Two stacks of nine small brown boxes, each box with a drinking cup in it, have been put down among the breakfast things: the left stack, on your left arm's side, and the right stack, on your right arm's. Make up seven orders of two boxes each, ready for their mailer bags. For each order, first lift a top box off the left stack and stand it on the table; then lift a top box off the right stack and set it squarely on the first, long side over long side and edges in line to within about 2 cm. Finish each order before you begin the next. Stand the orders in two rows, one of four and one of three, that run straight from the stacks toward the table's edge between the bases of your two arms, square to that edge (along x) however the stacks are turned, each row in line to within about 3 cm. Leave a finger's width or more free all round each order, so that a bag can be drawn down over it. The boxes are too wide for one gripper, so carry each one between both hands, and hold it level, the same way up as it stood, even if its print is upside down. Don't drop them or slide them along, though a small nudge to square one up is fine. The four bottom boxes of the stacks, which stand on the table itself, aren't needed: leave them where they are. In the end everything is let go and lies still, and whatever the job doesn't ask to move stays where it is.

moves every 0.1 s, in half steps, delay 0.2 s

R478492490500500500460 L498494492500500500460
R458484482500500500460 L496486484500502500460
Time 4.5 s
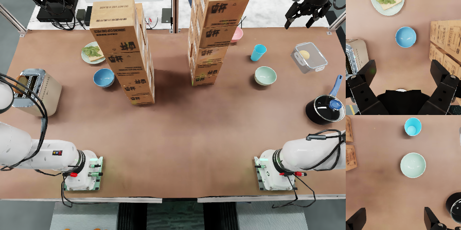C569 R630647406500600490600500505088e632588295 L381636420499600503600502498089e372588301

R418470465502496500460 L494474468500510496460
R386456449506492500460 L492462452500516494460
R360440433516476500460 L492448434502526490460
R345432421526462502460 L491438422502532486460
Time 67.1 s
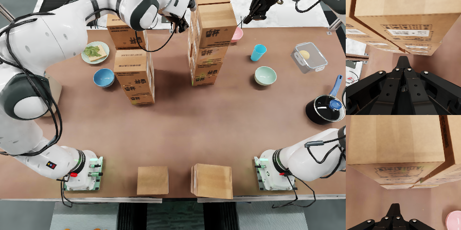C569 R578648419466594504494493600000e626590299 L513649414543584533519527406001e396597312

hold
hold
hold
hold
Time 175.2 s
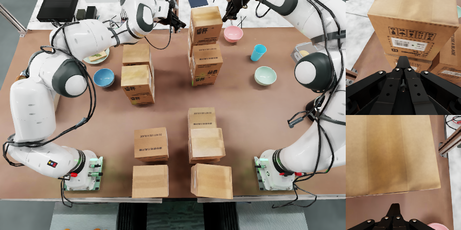C569 R566678457468594511497487599000e619613334 L514679451572564526530505405001e403620336

R500502494 L496500496
R500502494 L496500496
R500502494 L496500496
R502502494 L496500496
R502502494 L496500496
R502502494 L496500496
R502502494 L496500496
R502502496 L496500496
R502500496 L496500496
R502498498 L496500496
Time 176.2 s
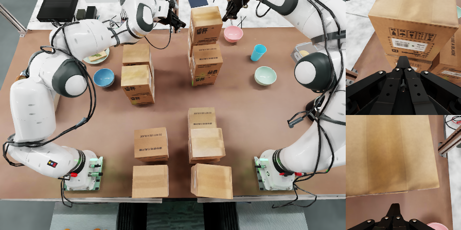C569 R566678457468594511497487599000e619613334 L514679451572564526530505405001e403620336

R500496498 L496500496
R500496498 L496498496
R500496498 L496498496
L498498498
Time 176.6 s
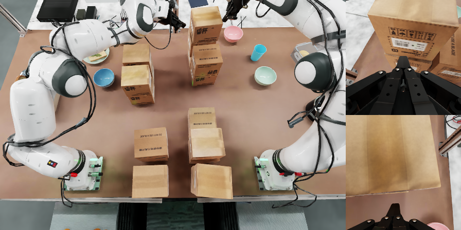C569 R566678457468594511497488599000e619613334 L514679451572565526530504405001e403620336

hold
hold
hold
hold
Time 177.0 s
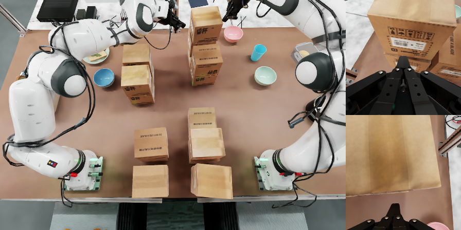C569 R566678457468594511497487599000e619612333 L513679450572565526530505405001e403620335

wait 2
R494500506500502498500 L516500508500502502500
R486500510500504498500 L532502516
R474500510 L548500522
R464502512 L564500530
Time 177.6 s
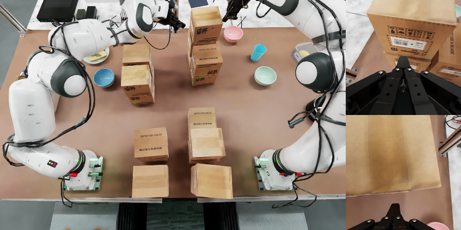C569 R566678457468594511498487599000e619612333 L513679450571566525530504405001e403620335

R454500510 L572504528
R448500510500502500500 L572508524504502496500
R448500512500500502500 L566510518504502494500
R448502512500500504500 L558506514504502494500
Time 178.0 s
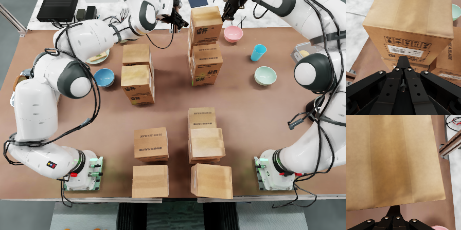C569 R561677455468594511499488599000e618612333 L518678450570567524529504404001e406623336

R450502514500498506500 L546504512504502494500
R448502512500498508500 L546504508502502494500
R450502508500498508500 L542504502502502494500
R450502504500498508500 L538504498502502494500
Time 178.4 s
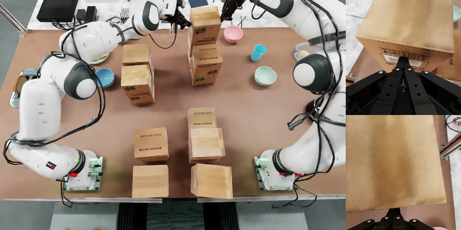C569 R560677455469594511499488599000e617612332 L521678451571566524529504404001e408626337

R450482504500498508500 L536482494502502494500
R450462502500498508500 L536460492502502494500
R450434496500498508500 L536434488504502494500
R450410490500498508500 L536410484504502494500
R450406460498498508500 L532402458502502492500
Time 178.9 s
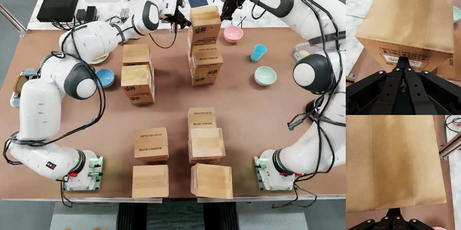C569 R560676455469594512499487599000e617612332 L521677451571566524529504404001e408626337

R452410434498500508500 L530406432500504492500
R447426412498502508500 L527422410502506492500
R445440394498504508500 L527434392502510492500
R445454394498504510500 L529446394502510490500
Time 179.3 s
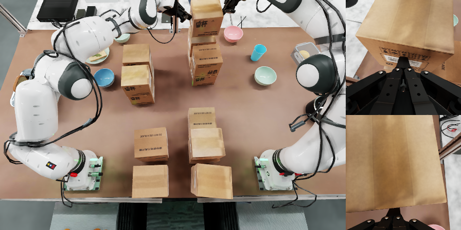C569 R559664452468594513500486599000e617609329 L521665449571565525529505404001e406621334

R445462390498504510500 L527452392502512492500
R443468388498504510500 L525458394502514492500
R443474394498502510500 L525462404504512494500
R443476392498502510500 L525466402504514494500
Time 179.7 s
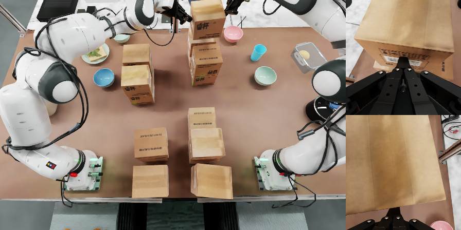C569 R559657440469594514503486599000e619599317 L520659436571566522526505403001e402610326

R443480388498504510500 L525468400504514496500
R443482394500504510500 L525470406504514496500
R443484392500502510500 L525472402504514498500
R445484392500502510500 L525474400504514498500
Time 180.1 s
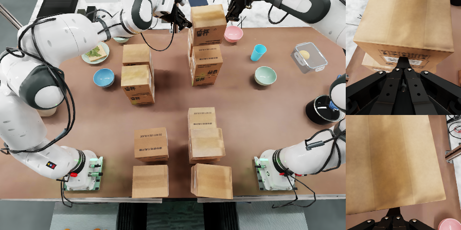C569 R558655427470594515505486599000e622593305 L519657423570569518521505402001e398603319

R445486398500502510500 L527478402504514498500
R445486406500500510500 L527480410504512500500
R447488420500500510500 L527482422504510500500
R448488434500498512500 L530482436504508500500
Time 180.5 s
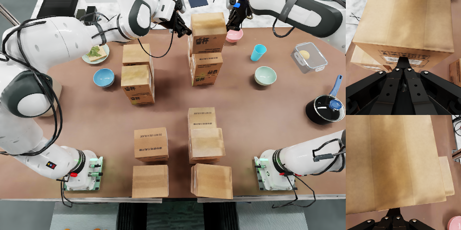C569 R557655413471594515506486599000e624588293 L518656411569571515516505401001e395597312

R448486446500498512500 L530482448504506498500
R448486458500498512500 L532480458
R448484466500498510500 L534480466502502498500
R448482470500498510500 L534480470
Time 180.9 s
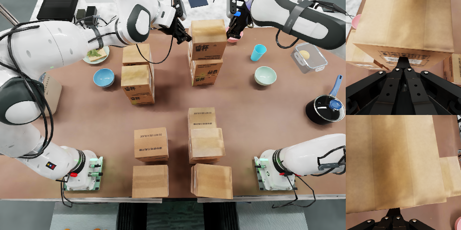C569 R556656404471594515506486599000e626587285 L517657403567573513513506401001e394594307

R448482474500498510500 L536478472
R446480474500498512500 L538478472504502496500
R446480474500498512500 L538478472504502496500
R446478478500500512500 L538476476504502494500
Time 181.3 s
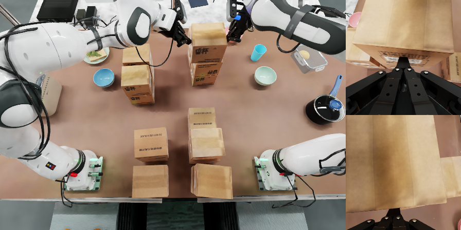C569 R556656401471595514506487599000e627586282 L517657400566574513513506401001e393593305

R446478482502498512500 L538474482504502494500
R446476488502498512500 L540474488504502492500
R446476490500498512500 L542474490504502492500
R446476492500498510500 L544474490504500492500
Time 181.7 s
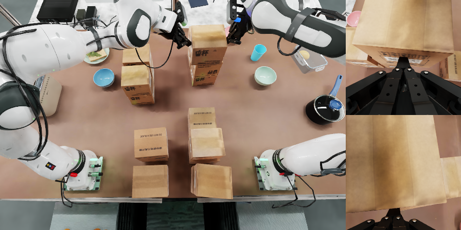C569 R556657398471595514506487599000e627586280 L517658398565575513512506401001e393593304

R446476492500498510500 L544474492504500492500
R446476492500498510500 L542474492504500492500
R446476492500498510500 L542474492504502492500
R446476492500498510500 L542474492504502492500
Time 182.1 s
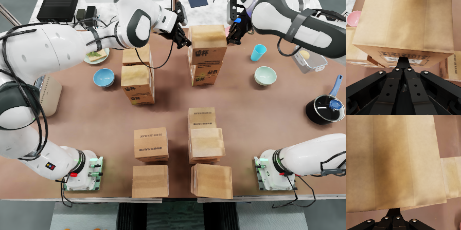C569 R556657398471594515506487599000e627586280 L517658397565575513512506401001e393593304

R446476492500498510500 L542474492504502492500
R446476492500498510500 L542474492504502492500
R446476492500498510500 L542474492504502492500
R446476492500498510500 L542474492504502492500
R446478474500498510500 L542476474504502494500
R444480456500496510500 L540478456504502496500
R442486428500496510500 L540482430504504498500
R441488408500494510500 L537484408506506500500
R441486414502496510500 L537482416506504498500
R441490408502496510500 L537484412506504498500
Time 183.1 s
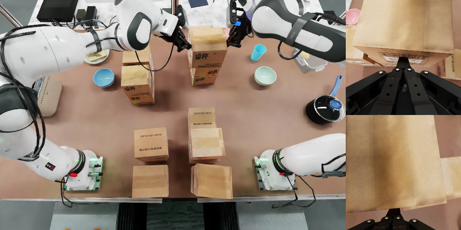C569 R556658394471595514505487599000e628586277 L517659393563577512511506401001e392592302

R441496406502496510500 L535488410506504498500
R443500406502494510500 L537492412506504498500
R443506404502494510500 L537498408508504498500
R445510402502494510500 L539502408508504498500
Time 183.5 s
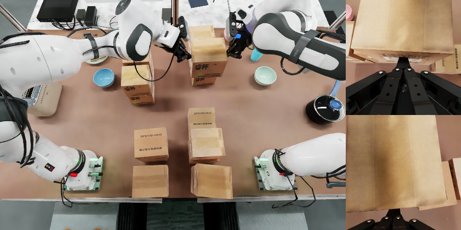C569 R555661381472595513503487599000e631586267 L516662380560580510509506401001e390589296

R447508408502496510500 L539504412508504498500
R447514408502496510500 L541508412506504498500
R449516410504496510500 L543512414506504496500
R449516414504496510500 L543510420506504496500
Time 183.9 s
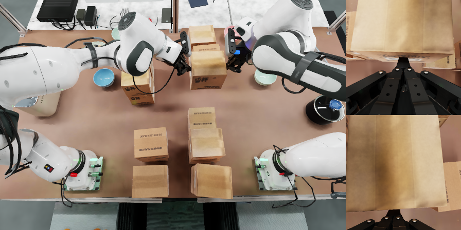C569 R555667369473596512500488599000e634587258 L515668368556582510506507400001e388588290

R449522416504496510500 L543516422506504494500
R449524416504496510500 L545518424506504494500
R449522422502496510500 L546516430508504492500
R451526424502496510500 L550520430506502490500
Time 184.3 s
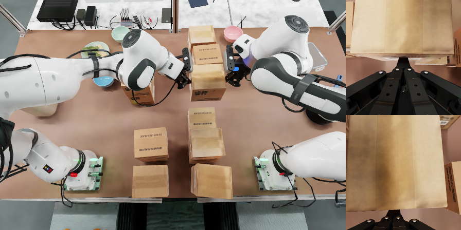C569 R555675357474596512499487599000e637590250 L515675356553585508504507400001e387587287

R452528426502498512500 L552524430506502488500
R452528430504498512500 L552524434504500488500
R452530430504498512500 L556530436502500486500
R454530432504498510500e530510482 L560536440502500486500
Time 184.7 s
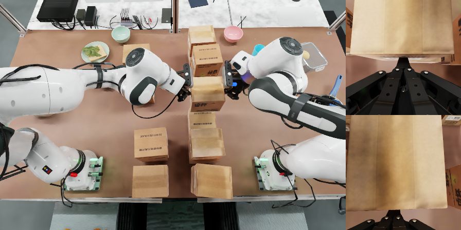C569 R555684347474596511498488599000e640592245 L515685346551585509503508400001e388587285

R454530434504498510500e528510486 L566542444500500486500
R452530444502498510500 L568544452498498486500
R450524456502498510500 L568540462498498486500
R448516466502498510500 L568530472500498486500
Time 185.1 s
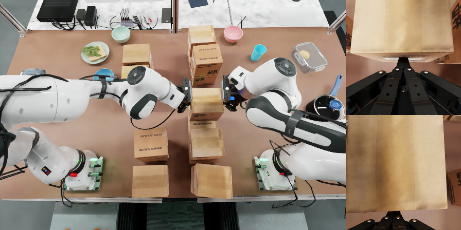C569 R555696337474596512497487599000e643593242 L515695336551585509503509400001e390587285

R446500476500498510500 L566514482500500486500
R442496482500498510500 L566506488500500486500
R438494486498498510500 L564498492500500486500
R434494488498496510500 L564496494502500486500
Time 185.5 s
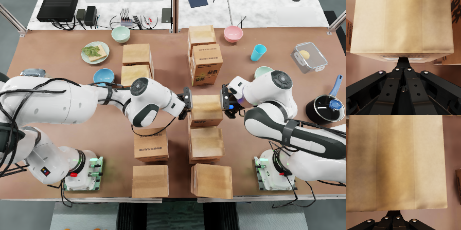C569 R556702334474596512498487599000e644593242 L516702333551585509504509400001e393589287

R434494488498496508500 L564494494502502486500
R432496490498496508500 L564494494502502486500
R432496492496496508500 L564494494502502488500
R430496492496496510500 L566494496502502488500
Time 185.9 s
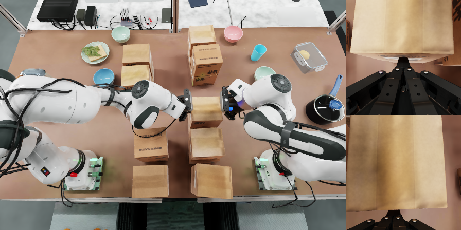C569 R556705333474596513498486599000e644593243 L516705332552585509504508400001e394589289

R430496492496496510500 L566494496502504488500
R430490492498494510500 L566488500504502486500
R432484492498494508500 L566484502504502486500
R434482492498494508500 L568480500504504486500
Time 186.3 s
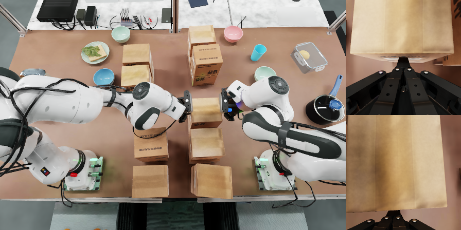C569 R556707333474596513499486599000e643592244 L516708332551585509504508400001e396590290

R434482490498494508500 L568478500504504486500
R434482490498494508500 L568478500504504486500
R434482492498494508500 L568478500504504486500
R434482490496494508500 L568478500504504486500
R434482490496494508500 L568478500504504486500
R434482490496494508500 L568478500504504486500
R434482490496494508500 L568478500504504486500
R434482490496494508500 L568478500504504486500
R434482490496494508500 L568478500504504486500
R454490492496496504500 L546490500502504492500
R474498492494496502500 L526500502502502496500
R494488492494496502500 L506490500
R512478494494496502500 L488478500
R516446496496496502500 L482448502
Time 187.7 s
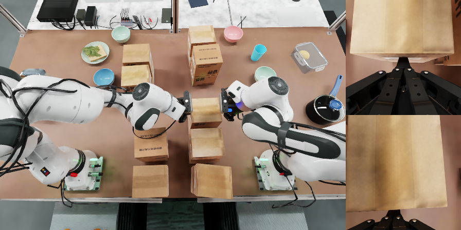C569 R556708333474596513499486599000e643592245 L516708332551585509504508400001e396590290

R514416498498494502500 L480416502502502494500
R502382512502494502500 L466384504498502494500
R488360526506494502500 L452364506494504494500
R464356556506494502500 L420362517492504494500
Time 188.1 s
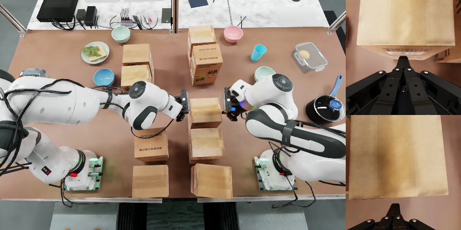C569 R560705332474596510500490600000e645593242 L512705333551585509505507400001e392589287

R447364578 L394366525490502492500
R417392601498498498500 L368382535486500490500
R393420615494500496500 L354396539482500488500
R365460621490500494500 L346412541480500486500
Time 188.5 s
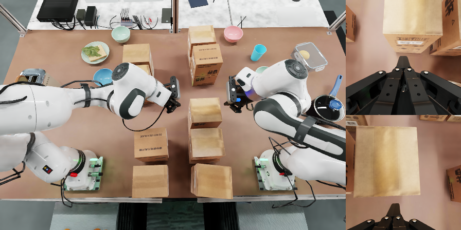C569 R558688338472595514499485599000e646596237 L500689337552586503506500400001e379585274

R341490621486500492500 L346422541480500486500
R325514615486500492500 L348436543480500484500
R317524609486502496500 L352448545478502482500
R315530603486502498500 L352466551480502484500
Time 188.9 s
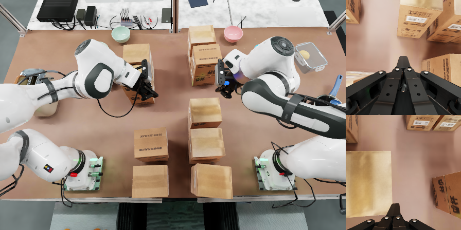C569 R545681351475596514500485599000e635590252 L474679344553584494509487401001e365586262

R315532597488502500500 L350480559482502484500
R317536595488502500500 L352500567484502488500
R317540591488502502500 L354514573484502488500
R317546589488502502500 L367540581486502490500
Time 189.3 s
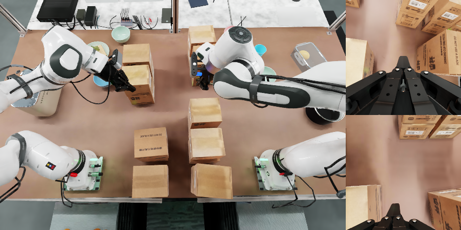C569 R524687363479597511502489599000e621587277 L448677351559579483510472404001e359587259

R317554585488504502500 L375564595488502492500
R321560579488504502500 L403594611492504496500
R325564579488504500500 L423612627494506498500
R341564577490502500500 L461618634498508500500
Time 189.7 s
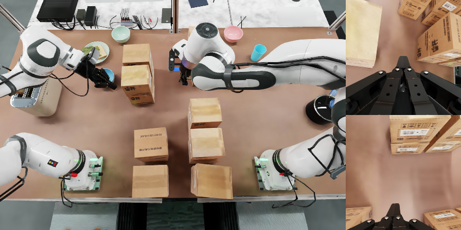C569 R502694373479597509503491600000e609594301 L425684358564574478511463408001e359586264

R353562577492502500500 L491618640500508500500
R378550569494504500500 L517598630502506498500
R402540561 L529578618506506498500
R434522548 L529548594508504498500
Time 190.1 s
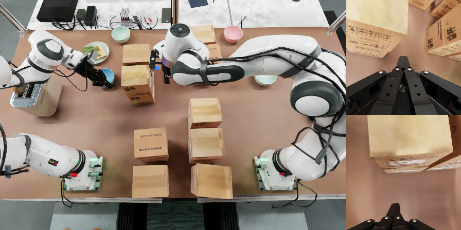C569 R482704379479598505502495600000e596607316 L416700369563573474511459409001e366585284

R458510538 L526522574510504498500
R476500530 L524504558512502496500
R486498526 L522494550512502496500
R488498524 L520494546512502496500
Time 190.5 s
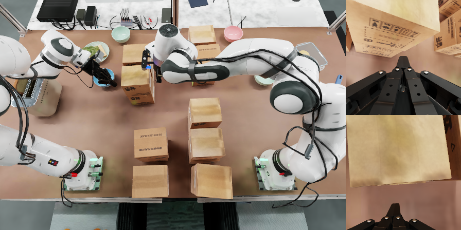C569 R474708383479598504503496600000e589617321 L417709376562573471510457410001e371587298

R488502522 L520496544512502496500
R486500522 L518500538510500496500
R482494520 L512506528506500498500
R484488518 L506510516
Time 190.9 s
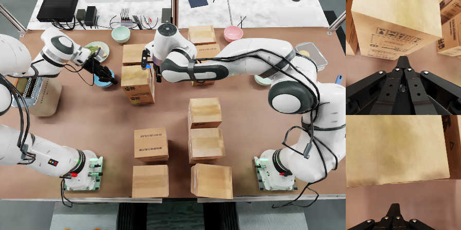C569 R474709384481598504503497600000e588618322 L419707380563573475509461409001e372588299

R490484512 L500508508
R496484506 L500504502
R500490500
R502496498 L500496498
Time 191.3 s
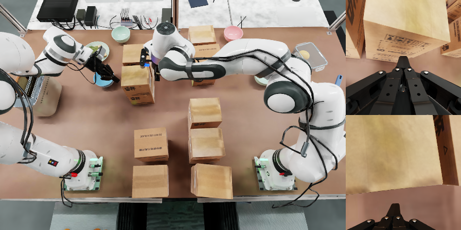C569 R472709386480598504504497600000e587621323 L420708382563573475508462408001e373588301

R504498496 L500496496
R504500496 L498496496
R504500496 L498496496
R504500496 L498496496
R504500496 L498496496
R506500498 L498496496
R506500498 L498496496
R506500498 L498496496
R506500498 L498496496
R506500498 L498496496
R504500498 L498496496
R504498498 L498496496
R504496498 L498496496
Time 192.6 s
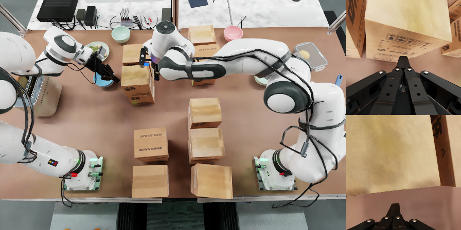C569 R472708386479598504504497600000e587621323 L420709382563573475508461408001e373588302

R504496500 L498496496
R504496500 L498498496
hold
hold
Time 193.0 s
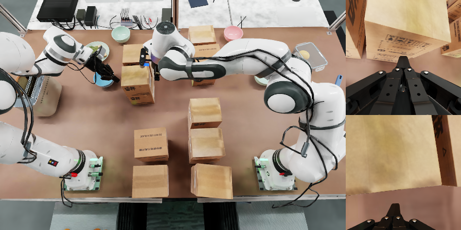C569 R472708386480598504504497600000e587620323 L420708382563573475508462408001e373588301

hold
hold
hold
hold
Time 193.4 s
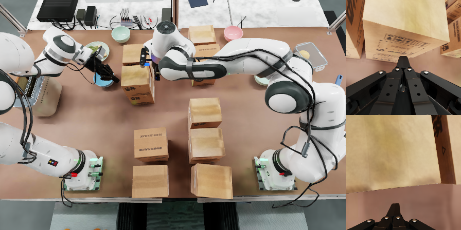C569 R472708386480598504504496600000e587620322 L420708382564573475508462408001e373588301

R496500500
R484502504502502500500 L510502508498502502500
R472502510504502500500 L522502516
R458504512 L534504520
R446504514504502500500 L546504524
R434506510 L556504522
R430510508502502504500 L558508520496500500500
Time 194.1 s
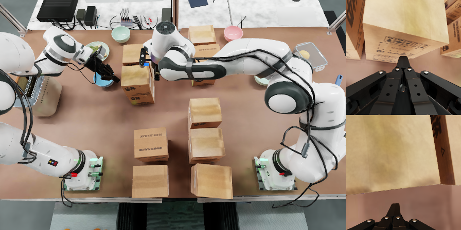C569 R471707386480598505505496600000e586620322 L421707382563573475508462408001e373588301

R432512506500500506500 L554510518
R438512506500500506500 L546512518494500498500
R444510508500500508500 L540512518
R444510506500500508500 L540512516
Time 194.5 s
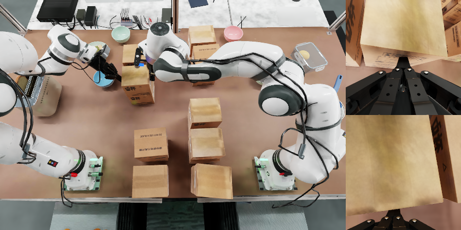C569 R466706386479598506506495600000e583623322 L426706382564573475508462408001e374588301

R450510502500500508500 L538510514
R454510498500500508500 L536510510
R454488496500500508500 L530488500494504500500
R454466492500500510500 L524464492494506500500
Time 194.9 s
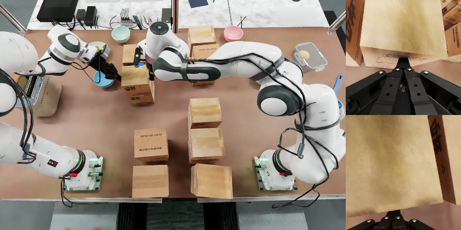C569 R465706386479597506506495600000e583624322 L426706383564573475508462408001e374588300

R454440488500500510500 L524438490494506500500
R452414482498500510500 L522414488494506500500
R462402460496500510500 L526402468496504500500
R468402438494500510500 L526402446
R475406412492500512500 L533404422496506500500
R483410394492500512500 L539408400496508500500
